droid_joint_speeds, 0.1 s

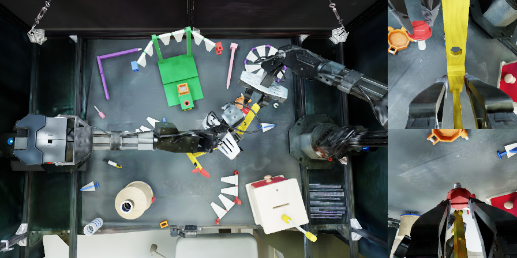R joints -47 0 31 31 73 55, 116 -198 118, -48 23 -85, -40 -91 -2, 23. L joints 0 29 -6 26 22 -65, 27 -158 124, 15 -73 -67, -76 -52 40, 20. Camera -20 6 857, 9 -2 -100, -1 -100 2

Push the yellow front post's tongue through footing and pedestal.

[-0.15, -0.02, 0.09, 0.18, 0.01, 0.31, 1.00, 0.04, -0.04, -0.11, -0.31, 0.47, -0.10, 1.00]
